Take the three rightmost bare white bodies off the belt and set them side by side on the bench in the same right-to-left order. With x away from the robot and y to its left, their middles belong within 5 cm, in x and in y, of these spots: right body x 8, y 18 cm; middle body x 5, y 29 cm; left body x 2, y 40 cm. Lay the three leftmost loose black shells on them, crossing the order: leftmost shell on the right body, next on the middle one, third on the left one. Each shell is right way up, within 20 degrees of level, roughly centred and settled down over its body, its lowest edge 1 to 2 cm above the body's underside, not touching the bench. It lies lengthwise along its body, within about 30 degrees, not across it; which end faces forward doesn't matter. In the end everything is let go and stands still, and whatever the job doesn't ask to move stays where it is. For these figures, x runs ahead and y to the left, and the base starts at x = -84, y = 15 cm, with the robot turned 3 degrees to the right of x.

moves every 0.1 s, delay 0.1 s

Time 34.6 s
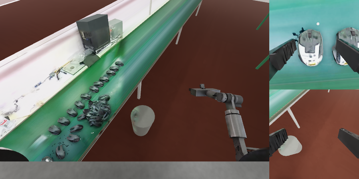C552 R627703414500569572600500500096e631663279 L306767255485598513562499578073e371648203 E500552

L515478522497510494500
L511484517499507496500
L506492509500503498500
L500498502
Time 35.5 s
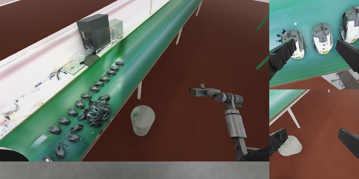C552 R626703414500569572600500500096e631663279 L322764273500600509574493567073e366652211 E500552

L581522611498512492500e501536578
L564509599498512496500e501527574
L537500565499507499500e501514549
L513498526e501505519
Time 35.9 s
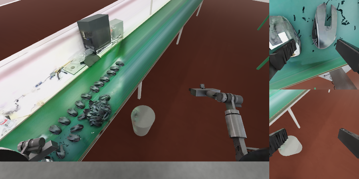C552 R627703413500569572600500500096e631663279 L349770311509599505582490556073e366662234 E500552

L501499505
hold
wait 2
L499506500
L498512499
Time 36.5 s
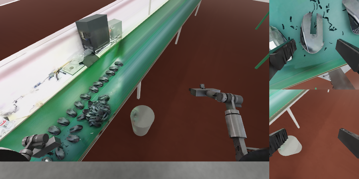C552 R627703414500569572600500500096e631663279 L350770314509599505583490555073e366663239 E500552

L498513499
L498512499
L499512500
L499513500
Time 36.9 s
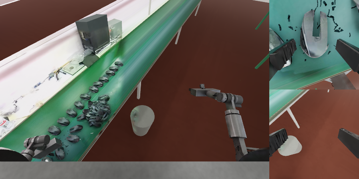C552 R627703414500569572600500500096e631663279 L349776314509599505583490555073e366664241 E500552

L500513500
L500513500
L500507500500501500495
L500501500500501500495
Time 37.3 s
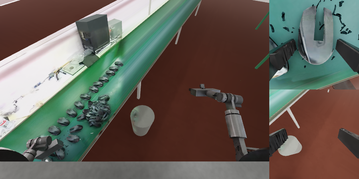C552 R627703414500569572600500500096e631663279 L349781314509599505583490555071e366664244 E500552

L500499500500500500491
L500499500500500500491
L500500500500500500491
L500500500500500500491
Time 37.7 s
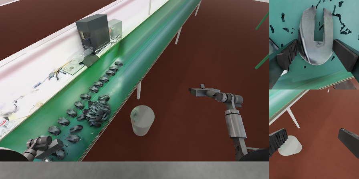C552 R627703414500569572600500500096e631663279 L349781314509599505583490554058e366664244 E500552

L500500500500500500491
L500500500500500500495
L500500500500500500495
L500492500500500500495
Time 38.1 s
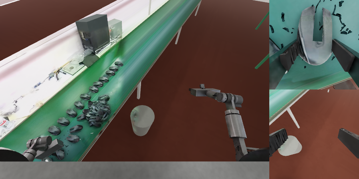C552 R627703414500569572600500500096e631663279 L349781314509599505583490554055e366664243 E500552

L500484500500500500505
L497476497500498500500
L494470494500497500500
L493478492501495500500
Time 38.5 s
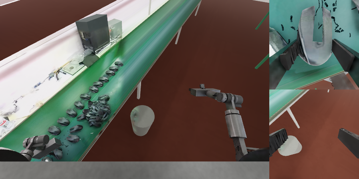C552 R627703414500569572600500500096e631663279 L348771313509599505582490556055e365663239 E500552

L492487490501494500500
L495494493500497500500
L499499498
hold
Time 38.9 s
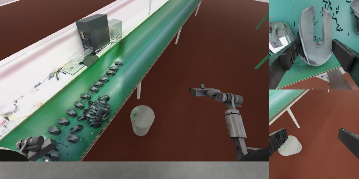C552 R627703414500569572600500500096e631663279 L346768310509599506579489560055e365662234 E500552

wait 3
L486502484499490500500e499497490
L458503453499471500500e497490469
L453501447500469500500e497488465
L478500473500487500500e499494483
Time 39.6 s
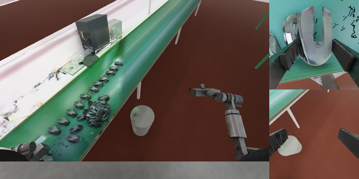C552 R627703414500569572600500500096e631663280 L332768295506599508555489583055e365660227 E500552

L496500495
hold
hold
hold
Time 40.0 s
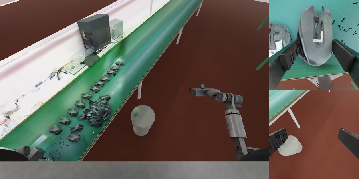C552 R627703414500569572600500500096e631663279 L331768294506599508554490583055e364659224 E500552

hold
L501506501
L502512501
L501511501500499500500
L500511501
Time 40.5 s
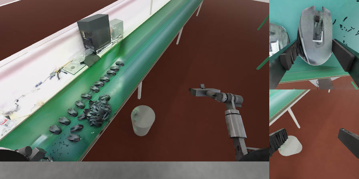C552 R627703414500569572600500500096e631663279 L332772294506599508554489583055e365660226 E500552

L501513501
L501512501
L500505501500500500514
L500501500500500500512
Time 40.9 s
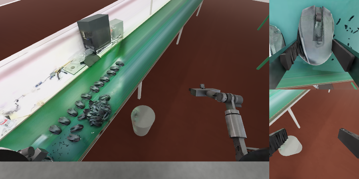C552 R627703414500569572600500500096e631663279 L332776294506599509553489584065e365660228 E500552

hold
hold
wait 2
L500490501
L500480501
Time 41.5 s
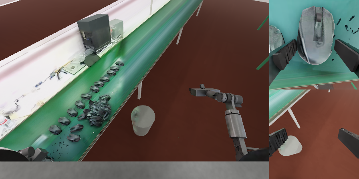C552 R627703414500569572600500500096e631663279 L332775295506599509554489584067e366660228 E500552

L507474509500495500500
L514470518500491500500
L514477519500493500500
L512485516500494500500
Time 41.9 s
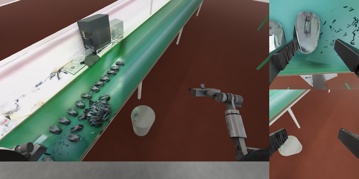C552 R627703414500569572600500500096e631663279 L336763300505600508546490588067e369660227 E500552

L506492509501496500500
L502499502
hold
hold
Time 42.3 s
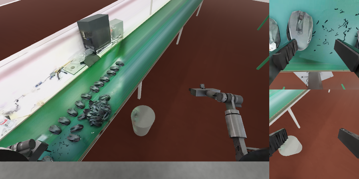C552 R627703414500569572600500500096e631663279 L338762302505599510543489590067e372661229 E500552

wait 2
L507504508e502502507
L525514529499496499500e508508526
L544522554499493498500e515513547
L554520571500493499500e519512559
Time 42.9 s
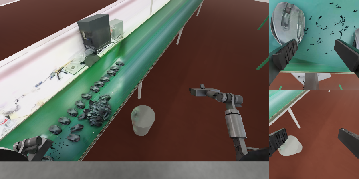C552 R627703414500569572600500500096e631663279 L346766311506599508538490592067e374663236 E500552

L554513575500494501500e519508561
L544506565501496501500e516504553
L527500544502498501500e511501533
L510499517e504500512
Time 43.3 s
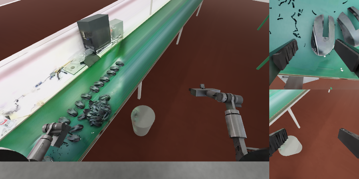C552 R627703414500569572600500500096e631663279 L366771339504600509531490595067e381666258 E500552

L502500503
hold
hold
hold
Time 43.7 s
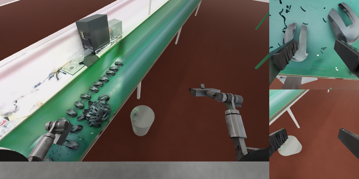C552 R627703414500569572600500500096e631663279 L367771341503599510530490595067e382666261 E500552

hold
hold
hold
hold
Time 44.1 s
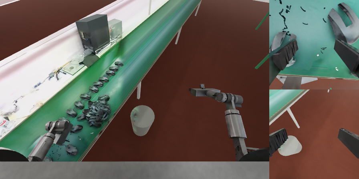C552 R627703414500569572600500500096e631663279 L367771341503599510530490595067e382666261 E500552

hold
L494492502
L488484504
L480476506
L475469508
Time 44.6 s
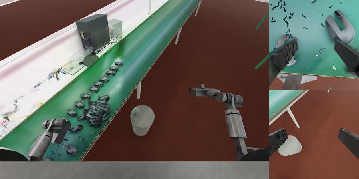C552 R627703414500569572600500500096e631663279 L362765343504599509530490595067e380667261 E500552

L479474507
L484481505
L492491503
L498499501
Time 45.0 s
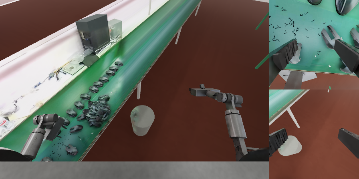C552 R627703414500569572600500500096e631663279 L356757345503599510530490595067e377667261 E500552

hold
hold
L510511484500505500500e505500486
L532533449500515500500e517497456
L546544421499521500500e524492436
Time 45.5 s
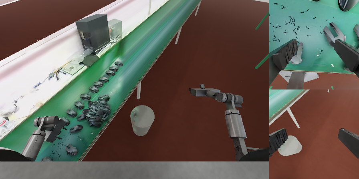C552 R627703414500569572600500500096e631663279 L359761339504599510537489592067e378666257 E500552

L538533431499517499500e519491447
L516513468499507499500e508495477
L502502493
hold
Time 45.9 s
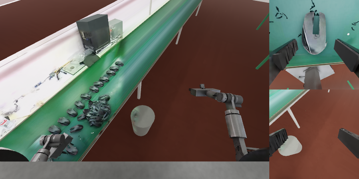C552 R627703414500569572600500500096e631663279 L371771318506599508554489584067e384664240 E500552

hold
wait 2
L500505501
L500511502
L499513502
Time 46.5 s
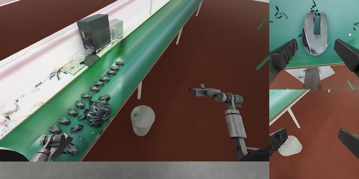C552 R627703414500569572600500500096e631663279 L371773318506599508554489584067e384664240 E500552

L499509502
L500509501
L500512500
L500513500
